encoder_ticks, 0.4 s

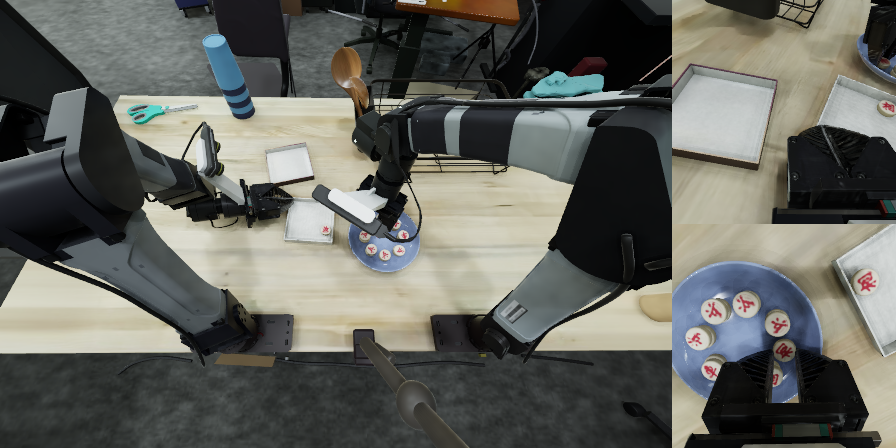R joints 35 111 78 -63 -13 -111, 242 -26 25, -22 12 -97, 57 82 -3, 24. L joints 22 114 47 -33 72 93, 308 178 31, 31 -90 -30, -92 -36 12, 0. Camera 21 65 525, 40 -1 -92, 0 -100 2
2443,3316,2934,1331,1898,786,24,2299,3346,2588,1674,2869,3102,0

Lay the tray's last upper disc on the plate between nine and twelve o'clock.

2443,3317,2933,1332,1898,785,36,2301,3347,2583,1672,2853,3099,0
